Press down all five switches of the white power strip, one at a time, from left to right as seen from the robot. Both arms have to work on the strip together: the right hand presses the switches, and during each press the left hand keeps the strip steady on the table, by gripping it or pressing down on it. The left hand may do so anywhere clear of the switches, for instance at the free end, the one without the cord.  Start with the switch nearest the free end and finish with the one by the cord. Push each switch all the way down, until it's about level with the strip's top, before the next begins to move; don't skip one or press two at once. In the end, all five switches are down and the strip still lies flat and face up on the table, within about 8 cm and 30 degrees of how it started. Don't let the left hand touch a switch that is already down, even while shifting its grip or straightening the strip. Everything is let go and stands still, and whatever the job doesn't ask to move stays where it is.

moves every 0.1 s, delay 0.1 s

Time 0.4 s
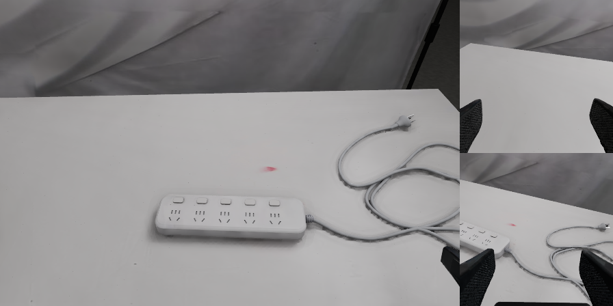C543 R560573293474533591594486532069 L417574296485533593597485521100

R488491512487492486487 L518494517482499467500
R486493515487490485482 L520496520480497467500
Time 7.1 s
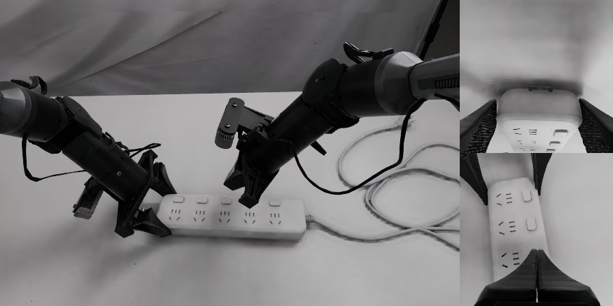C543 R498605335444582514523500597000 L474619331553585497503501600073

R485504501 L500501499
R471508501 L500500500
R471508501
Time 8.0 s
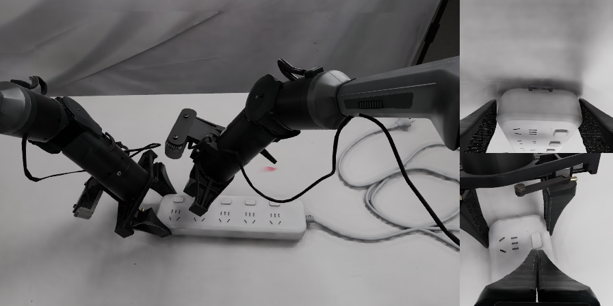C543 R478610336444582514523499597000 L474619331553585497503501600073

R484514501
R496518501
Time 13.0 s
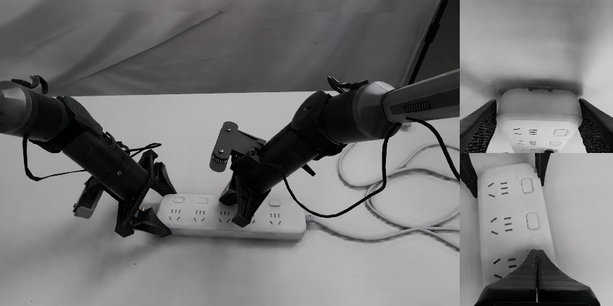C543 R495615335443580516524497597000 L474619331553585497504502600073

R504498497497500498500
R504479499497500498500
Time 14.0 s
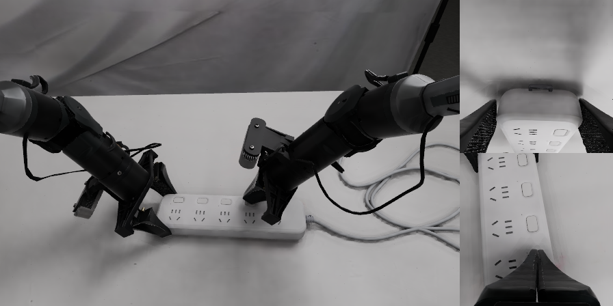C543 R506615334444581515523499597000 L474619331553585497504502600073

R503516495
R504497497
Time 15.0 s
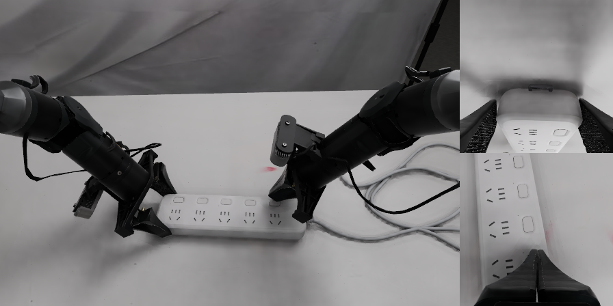C543 R516614334444581516524497597000 L474619331553585497504502600073

R503523493
R502516495
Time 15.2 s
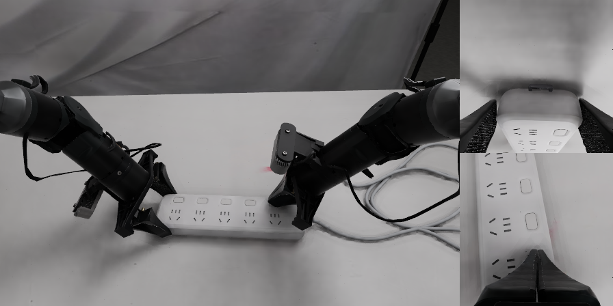C543 R516615334443580517524497597000 L474619331553585497504502600073

R503496496496500499500
R504477498496500498500
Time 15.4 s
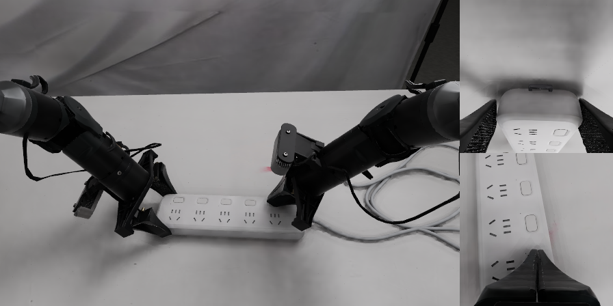C543 R516614334443581516524498597000 L474619331553585497504502600073

R511476498496500498500
R514477498
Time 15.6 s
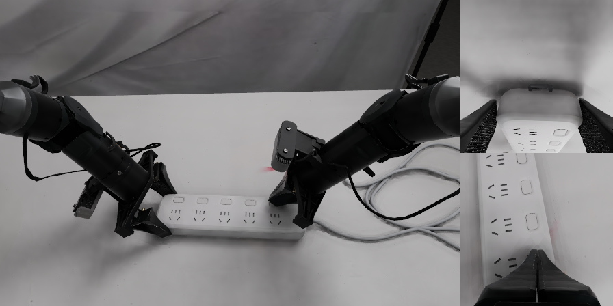C543 R517611334445582515524499597000 L474619331553585497504502600073

R516485498
R515489498
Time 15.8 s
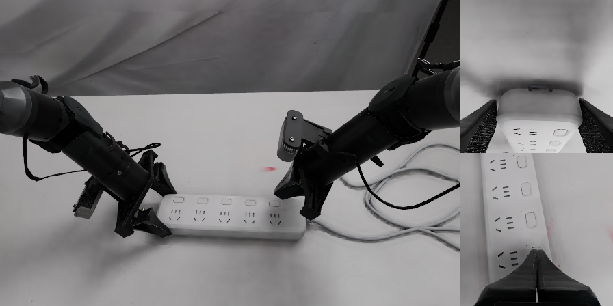C543 R520608334445582515524499597000 L474619331553585497504502600073

R512491497
R510492497
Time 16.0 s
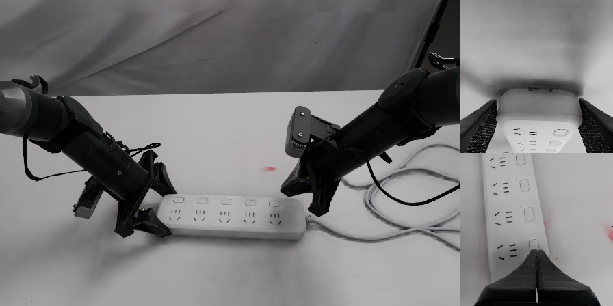C543 R522607334445582515524499597000 L474619331553585497504502600073

R509494497
R509495496
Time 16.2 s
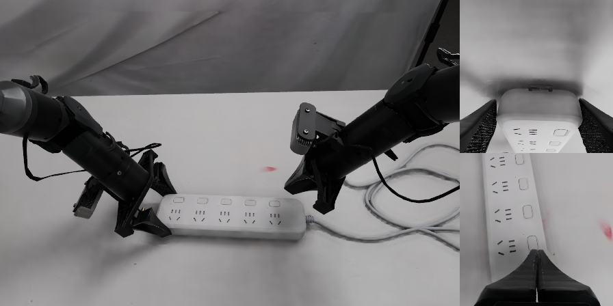C543 R523606334445582515524499597000 L474619331553585497504502600073

R509495496
R508495496
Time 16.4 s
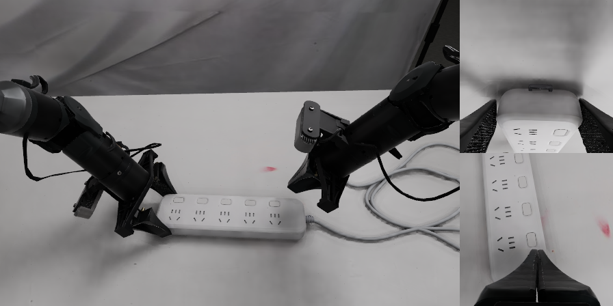C543 R525605334445582515525499597000 L474619331553585497504502600073

R505497495
R503498496
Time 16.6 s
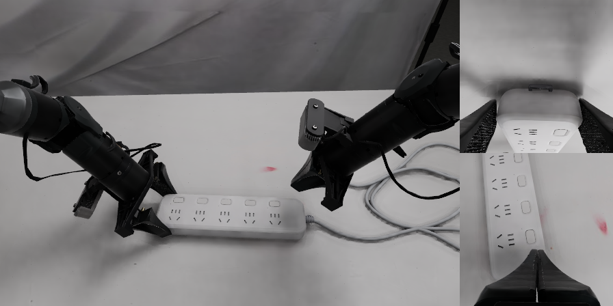C543 R525605334445582515525499597000 L474619331553585497504502600073

R502499496
R502500496
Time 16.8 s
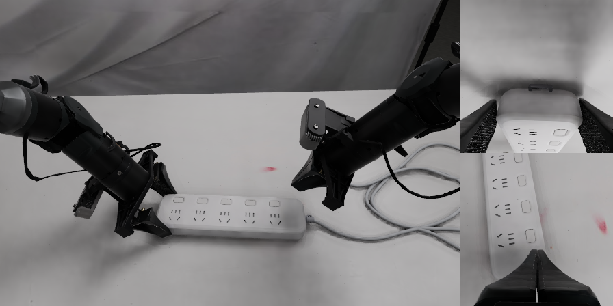C543 R526604334444582515524499597000 L474619331553585497504502600073

R502499496
R501499496
R501500496
R501500496
R501500496
R501500496
R501500496
R501500496
R501500497
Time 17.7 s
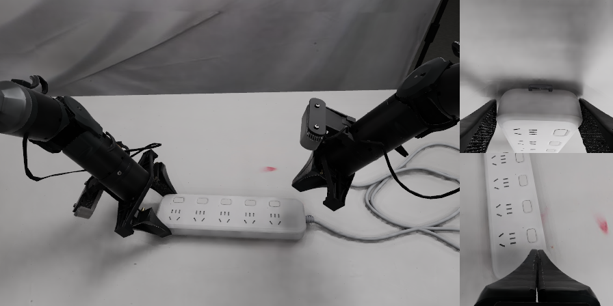C543 R526604333444582514524500597000 L474619331553585497504502600073

R501500498
hold
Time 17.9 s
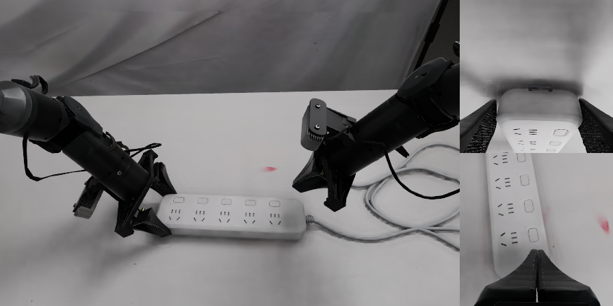C543 R526604333444582514524500597000 L474619331553585497504502600073

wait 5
R503496500 L500500500500499500527
R506492500 L500500500500499500527
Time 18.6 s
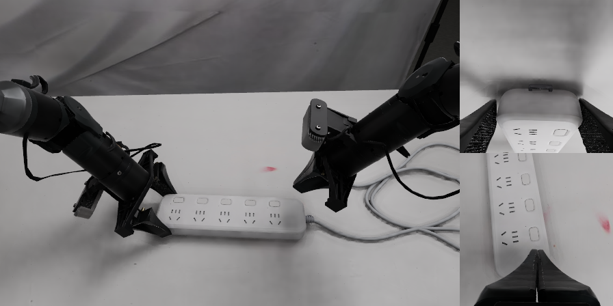C543 R526604333444582514524500597000 L474619331553585497504501600077

R510486500 L498492500500499500522
R513481500 L497483499499499499505
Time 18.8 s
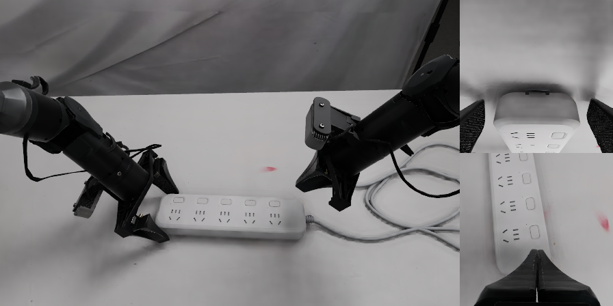C543 R528602332444582513523500597000 L473619331552586497505500600099

R512481501 L493473499
R510482503 L492465500498498498500
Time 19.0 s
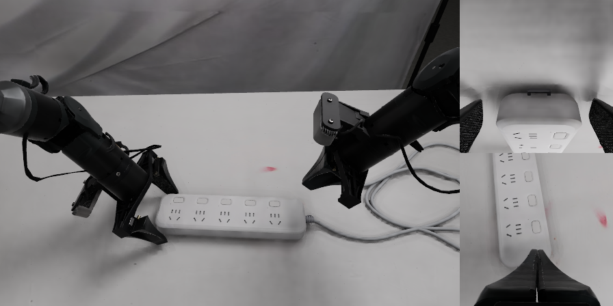C543 R531599332444582513523500597000 L472617330551586496507500600099

R507485503 L492464502499497498500
R505488503 L493467502499497498500
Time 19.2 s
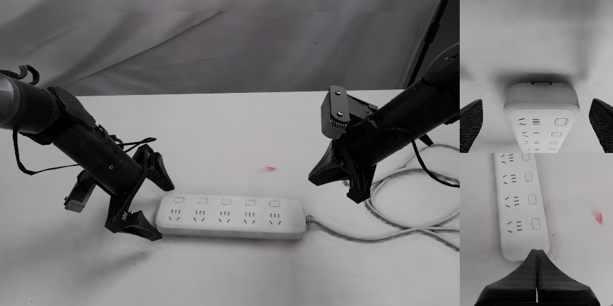C543 R532598332444582513522500597000 L471613330552586496507500600099

R503491504 L495474501499497498500
R503492504 L496477501499497498500
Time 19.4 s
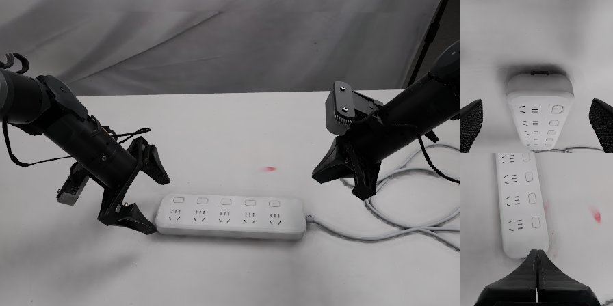C543 R532596332444582512522500597000 L469610330552585496506500600099

R503492504 L497479502499497499500
R502492505 L497479502499497499500
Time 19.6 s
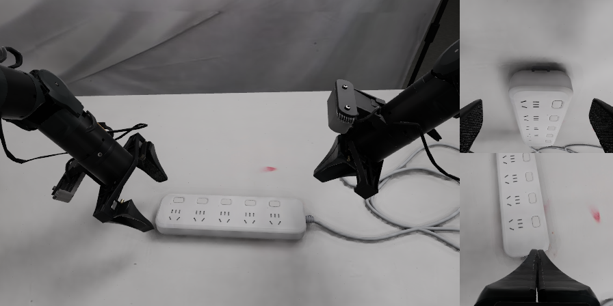C543 R533596331444582512522500597000 L469608330552586496506501600099

R502492505 L497480502499497498500
R502493505 L497480501499497498500
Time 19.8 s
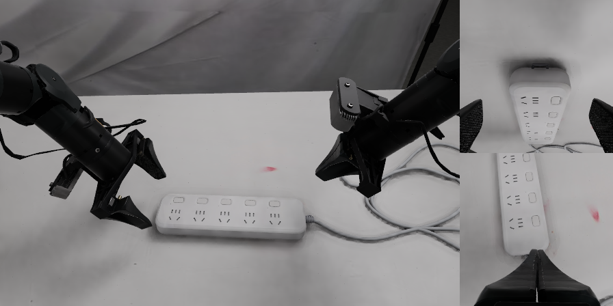C543 R533595332444582512522500597000 L468607331552586496506501600099

R502493504 L497481501499497498500
R502493504 L498481501500497498500
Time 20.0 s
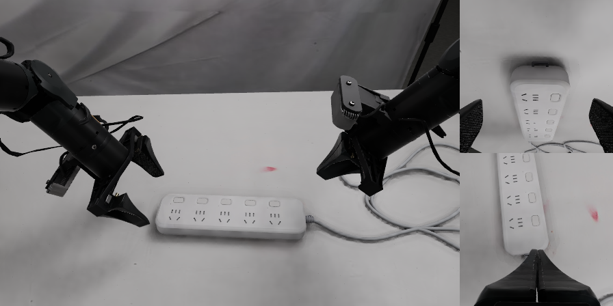C543 R534595332444582512522500597000 L468606331552585496506501600099

R501494505 L499484501
R500495505 L500487501
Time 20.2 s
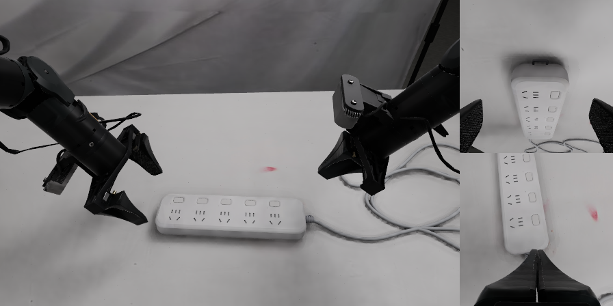C543 R534594331444582512522500597000 L468604331552585497506500600099

R500496505 L500488501
R500496505 L500489501
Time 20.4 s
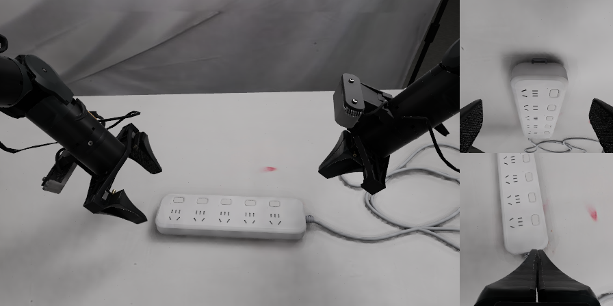C543 R534594332444582512522500597000 L467604331552585497506500600099

R499496505 L501491501
R499496505 L501492501
